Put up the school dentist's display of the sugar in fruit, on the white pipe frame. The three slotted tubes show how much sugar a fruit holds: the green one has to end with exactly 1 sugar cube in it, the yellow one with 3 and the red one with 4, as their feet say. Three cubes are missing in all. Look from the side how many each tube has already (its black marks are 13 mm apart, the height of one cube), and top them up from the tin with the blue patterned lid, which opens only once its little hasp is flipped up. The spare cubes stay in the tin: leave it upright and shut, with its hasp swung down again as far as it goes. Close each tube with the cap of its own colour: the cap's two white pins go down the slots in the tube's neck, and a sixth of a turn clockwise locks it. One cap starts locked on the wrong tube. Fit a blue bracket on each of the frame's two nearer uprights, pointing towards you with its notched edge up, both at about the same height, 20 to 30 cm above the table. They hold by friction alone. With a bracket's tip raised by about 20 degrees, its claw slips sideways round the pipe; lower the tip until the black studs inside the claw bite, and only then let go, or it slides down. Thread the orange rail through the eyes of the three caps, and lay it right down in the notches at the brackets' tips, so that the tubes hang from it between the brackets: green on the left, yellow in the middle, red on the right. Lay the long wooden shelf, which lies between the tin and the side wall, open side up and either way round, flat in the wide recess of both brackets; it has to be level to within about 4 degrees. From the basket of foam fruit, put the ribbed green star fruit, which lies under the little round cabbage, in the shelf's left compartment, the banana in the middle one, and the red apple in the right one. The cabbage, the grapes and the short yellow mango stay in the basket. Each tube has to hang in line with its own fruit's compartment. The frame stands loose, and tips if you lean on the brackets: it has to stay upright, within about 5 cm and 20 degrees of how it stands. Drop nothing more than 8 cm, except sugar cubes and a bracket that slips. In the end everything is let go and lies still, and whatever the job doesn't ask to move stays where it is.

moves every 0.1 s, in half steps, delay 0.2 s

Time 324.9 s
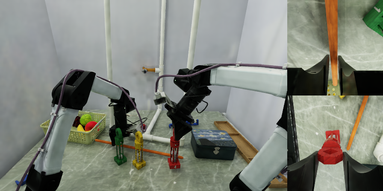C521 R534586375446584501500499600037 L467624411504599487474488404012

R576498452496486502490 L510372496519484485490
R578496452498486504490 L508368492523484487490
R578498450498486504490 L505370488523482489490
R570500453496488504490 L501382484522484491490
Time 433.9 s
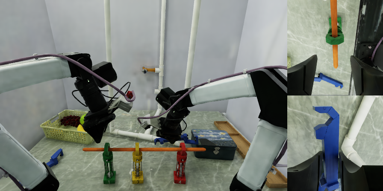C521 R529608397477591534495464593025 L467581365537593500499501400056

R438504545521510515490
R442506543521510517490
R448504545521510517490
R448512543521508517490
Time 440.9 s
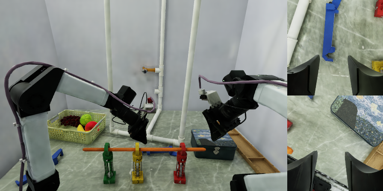C521 R572586377477582553585490552045 L508609399578563505507500400047

R513450489511516515500 L561498511507508474500
R516450493513518513500 L550500504505508478500
R520446497515520513500 L546506500503508480500
R516448499514518509500 L540512494501508484500
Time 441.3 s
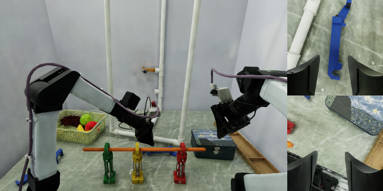C521 R576583375477580555591498541045 L515612402583555506506503400047

R510454500512512509500 L534508492501508484500
R508458502514510505500 L528502491499508486500
R510460504514510503500 L523502489497506488500
R512462503514510501500 L519504487498506490500
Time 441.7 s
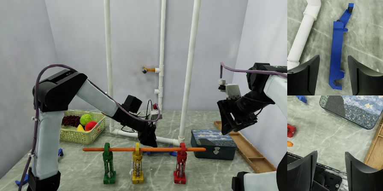C521 R579579374479578558594501533045 L518616402585553506505503400047

R514458505514510501500 L517508485496506492500
R512460505514508501500 L515506483498508494500
R506464506514504499500 L515502485498508494500
R500470504512502499500 L515496485498508492500
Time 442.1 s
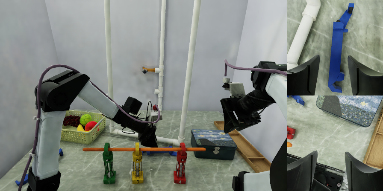C521 R581578374481578560596502528045 L518617402585553506506502400047

R498470504512500497500 L515496487500508492500
R498470504514500497500 L515496487500506492500
R498470504514500497500 L515496487500506492500
R500474504512500497500 L513496489500506494500
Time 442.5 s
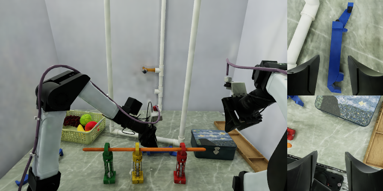C521 R581577374481578560596502527045 L518617402585552505505502400047

R500482504508500500500 L510496494498504496500
R500488502506500500500 L506496498
R500494502 L504496502
L502496502
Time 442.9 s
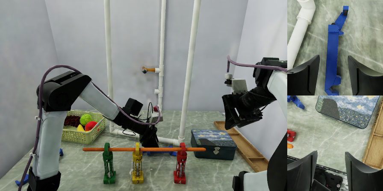C521 R581575375481575563596501528045 L520617400586550502502501400047

L502496502
L502498504
L502498504
L500498504
L502496504
L500496504
L502496504
L502496504
L502496504
L500496504
L500496502
hold
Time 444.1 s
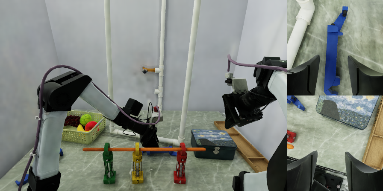C521 R581574375481575564596501527045 L520617400587550502502500400047

hold
L504506502502502500500
L508512504502506500500
L518526505502512500500
L524536505502514500500
L520532501502514500500
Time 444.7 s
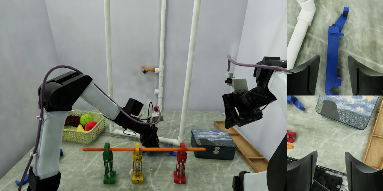C521 R581574375481575564596500527045 L521618401586550502502500400047

L518528495502512498500
L518518495504510496500
L520514497504508496500
L518514499504506496500
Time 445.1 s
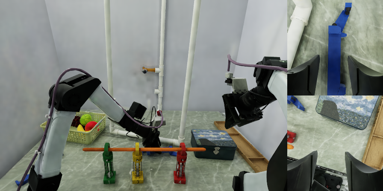C521 R581574375481575564596500527045 L523624401586552498498499400047

L516510499504504496500
L516510501504504496500
L516510501504504496500
L514510501504504496500
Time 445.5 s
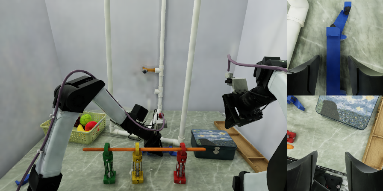C521 R581574375481575564596500527045 L525627401586552496496499400047

L510506500504502496500
L508500500
L504500498
L502502498
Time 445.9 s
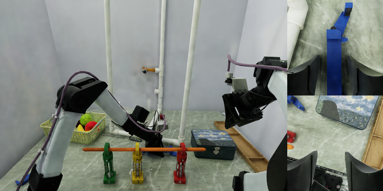C521 R581574375481575564596500527045 L527628401586551496496500400047

hold
hold
L500504498
L500506496
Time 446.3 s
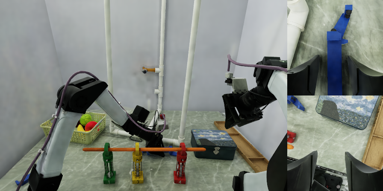C521 R581574375481575564596500527045 L527627402587550497495501400047

L498506496
L498506494
L496506496
L496506496
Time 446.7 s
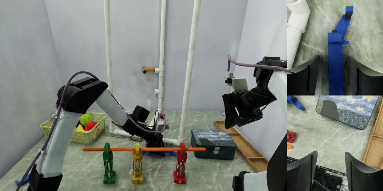C521 R581574375481575564596500527045 L528627402587550497495502400047

L496506496
L496504496
L496504496
L498504496
L498502498
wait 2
L500500498500500500460
L500500498500500500460
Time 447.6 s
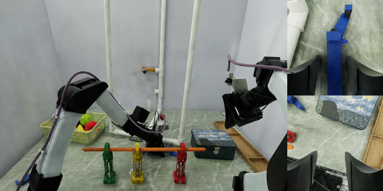C521 R581574375481575564596500527045 L527628401587550497495501400047

L498502500500500500467
L500500500500500500479
L500500500500500500479
L500500500500500500479
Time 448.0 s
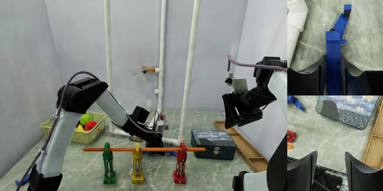C521 R581574375481575564596500527045 L527628401587550496495501400022

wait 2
L498502500
hold
L496496496498500502490
L494492494496500504490
L494468494494500504490
L494444492494500504490
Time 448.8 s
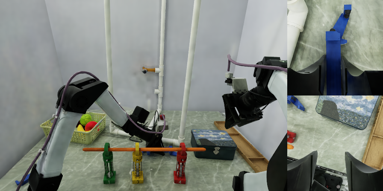C521 R581574375481575564596500527045 L527628401587550496495501400022

L492422494488494501490
L496402500484490493490
L486388509477482485490
L474386509471476479490
L450392508463470478490
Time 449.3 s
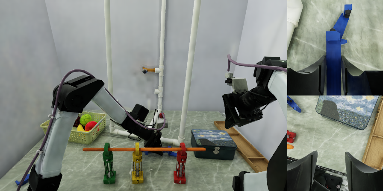C521 R581574375481575564596500527045 L525623398586551494498492400022

L430404503459468478490
L428410502459468478490
L434408503461468476490
L444406505463468476490
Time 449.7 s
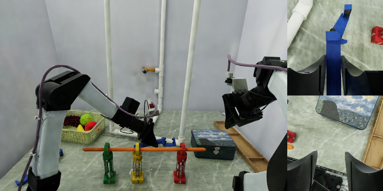C521 R581574375481575564596500527045 L517614398589546498511475404022

L448406507463468474490
L454412508463468476490
L456416508463468476490
L460422508463468476490
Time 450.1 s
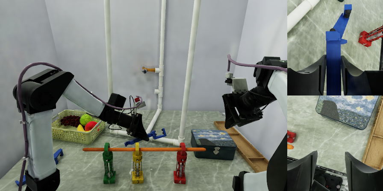C521 R581574375481575564596500527045 L505605399592538507526452416022

L462424508463466476490
L464428510463466476490
L464430510463466478490
L465434512463466478490
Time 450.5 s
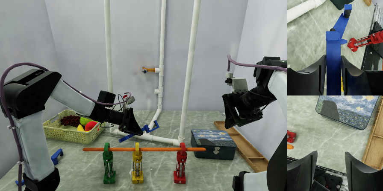C521 R581574375481575564596500527045 L500599399593534514534436431022

L465438512463466478490
L463442514463466480490
L463446516463464480490
L461448520463464482490
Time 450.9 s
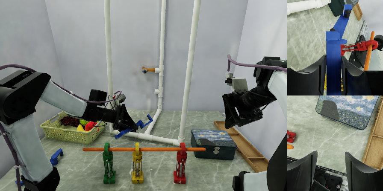C521 R581574375481575564596500527045 L493593399592531524538419456022

L459452520461464482490
L457452526459464484490
L453458526455464486490
L451456528453464486490
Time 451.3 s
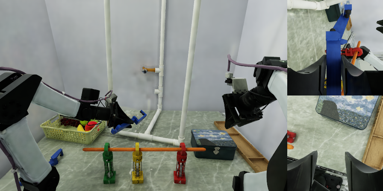C521 R581574375481575564596500527045 L488588401590528532536409478022

L450452533451464486490
L448438541453464486490
L446422551457466484490
L445406561459466484490
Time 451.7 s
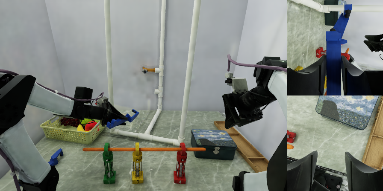C521 R581574375481575564596500527045 L482587404587532538533406504022

L445402563459468482490
L451408562461472482490
L457420562461474482490
L470446550469480487490
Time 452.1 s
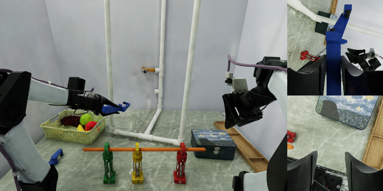C521 R581574375481575564596500527045 L472574414581534547522407529022

L482460535482486491490
L489470525492492494490
L489470525498494496490
L489468527
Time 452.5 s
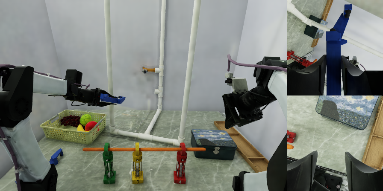C521 R581574375481575564596500527045 L470571420580537548515411543022

L489464529506496500490
L489464529508496500490
L491466522508496500490
L491468518506496500490
